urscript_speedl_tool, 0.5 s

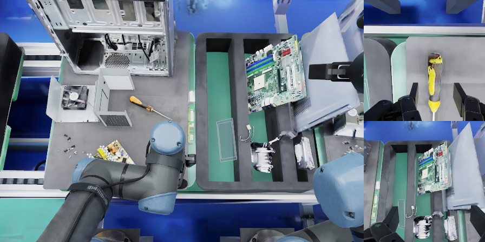R 308 550 301, -2 88 48, 100 2 0, 88. L -31 935 189, 0 100 0, -100 0 0, 46. Camera 985, 0 94 34, 100 0 0

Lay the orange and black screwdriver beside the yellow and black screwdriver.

speedl(in_tool([0.000, 0.000, 0.000, 0.00, 0.00, 0.00]), a=5) # right
rq_move(0) # right
speedl(in_tool([-0.148, 0.052, -0.021, -0.13, -0.13, -0.69]), a=5) # left
rq_move(120) # left
